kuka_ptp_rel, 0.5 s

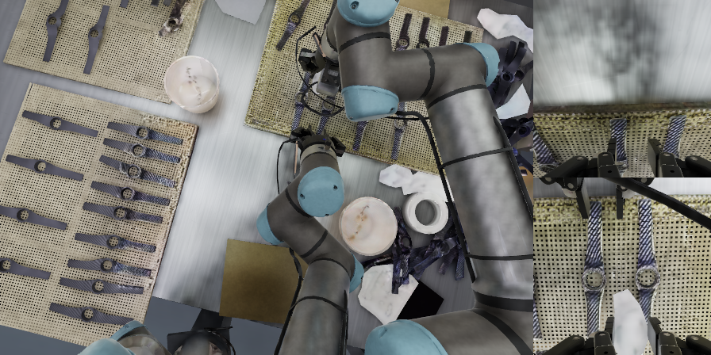R joints 93 -33 40 -105 -94 24, 791 130 99, 16 -1 -99, 7 100 0, 37. L joints 40 -61 117 -181 -74 -23, 659 106 50, 60 -5 -80, 8 100 0, 36. Camera 443 226 708, 10 -2 -99, 20 -98 4

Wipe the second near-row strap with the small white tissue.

R: PTP_REL {A1 -0.06, A2 -0.65, A3 0.73, A4 0.83, A5 -0.01, A6 0.85}
R: GRIP(0.0)
L: PTP_REL {A1 -0.35, A2 0.07, A3 -0.15, A4 0.11, A5 0.06, A6 -0.09}
